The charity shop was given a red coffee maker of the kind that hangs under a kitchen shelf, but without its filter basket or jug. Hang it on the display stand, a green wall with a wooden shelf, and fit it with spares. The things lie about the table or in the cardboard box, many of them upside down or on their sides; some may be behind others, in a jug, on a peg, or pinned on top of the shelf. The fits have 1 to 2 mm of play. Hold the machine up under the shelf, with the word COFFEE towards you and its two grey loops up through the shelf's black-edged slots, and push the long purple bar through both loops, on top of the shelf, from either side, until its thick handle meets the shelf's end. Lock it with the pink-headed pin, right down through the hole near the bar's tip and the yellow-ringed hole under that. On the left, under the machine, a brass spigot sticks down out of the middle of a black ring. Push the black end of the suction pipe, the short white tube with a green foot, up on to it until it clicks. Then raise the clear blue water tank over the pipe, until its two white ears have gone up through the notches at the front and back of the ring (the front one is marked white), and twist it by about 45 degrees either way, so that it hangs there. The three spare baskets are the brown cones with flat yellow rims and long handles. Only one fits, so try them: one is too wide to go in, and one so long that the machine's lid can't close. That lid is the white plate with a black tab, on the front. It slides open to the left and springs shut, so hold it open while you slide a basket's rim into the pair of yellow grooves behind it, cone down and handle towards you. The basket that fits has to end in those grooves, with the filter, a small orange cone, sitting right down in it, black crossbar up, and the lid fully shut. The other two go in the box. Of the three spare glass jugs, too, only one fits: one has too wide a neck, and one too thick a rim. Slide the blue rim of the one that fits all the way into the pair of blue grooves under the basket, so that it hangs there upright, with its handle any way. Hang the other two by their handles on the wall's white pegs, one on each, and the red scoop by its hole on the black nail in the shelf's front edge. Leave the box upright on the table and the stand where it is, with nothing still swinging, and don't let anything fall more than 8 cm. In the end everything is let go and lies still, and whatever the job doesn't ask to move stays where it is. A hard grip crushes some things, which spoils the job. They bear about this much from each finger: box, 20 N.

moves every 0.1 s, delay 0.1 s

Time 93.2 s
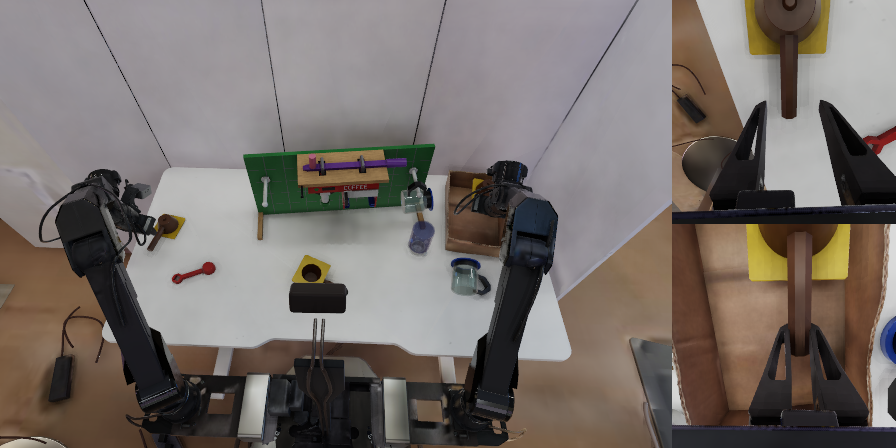C555 R609731419513586550597501474016 L370730400506597525597500477041

R497521497
R498517498
R498516498
R498512498
R498510498
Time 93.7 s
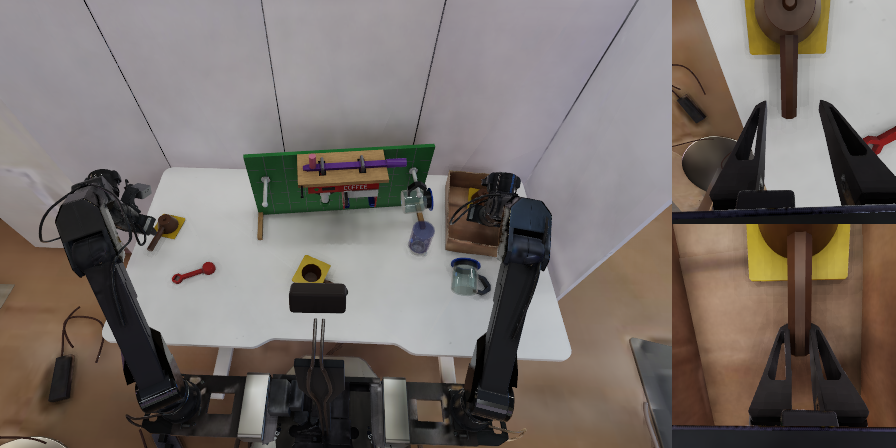C555 R609740419513586549597501474016 L370730400506597525597500477041

R498506499
R498503499
R498502498
R498501498
R498501499
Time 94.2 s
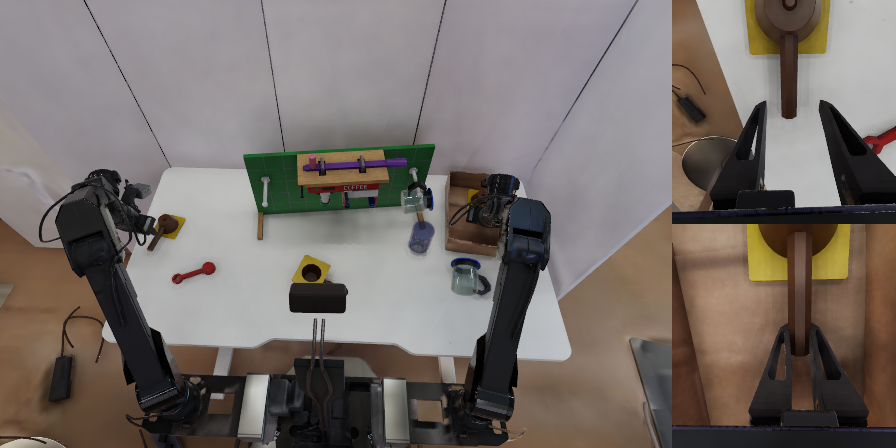C555 R609741419513586549597500474016 L370730400506597525597500477041

R498501499
hold
hold
R500500500500500500514
R500500500500500500514
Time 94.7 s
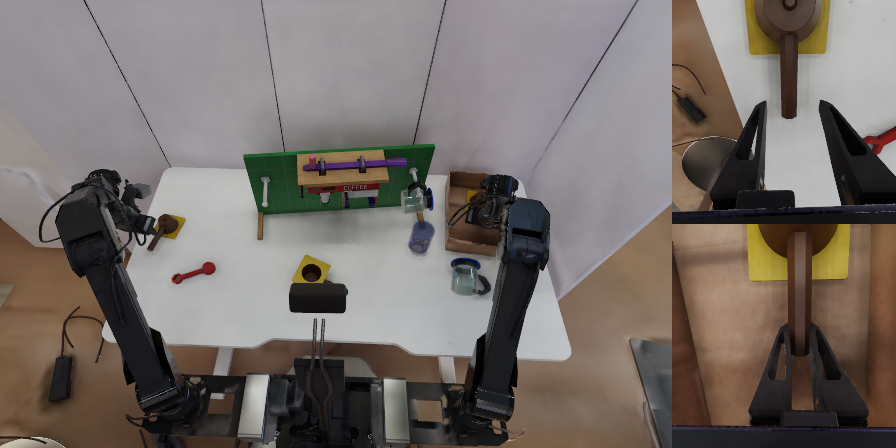C555 R608742418512586549597500475017 L370730400506597525597500477041

R500500500500500500511
hold
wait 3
R500497498
R499493496
R498486492
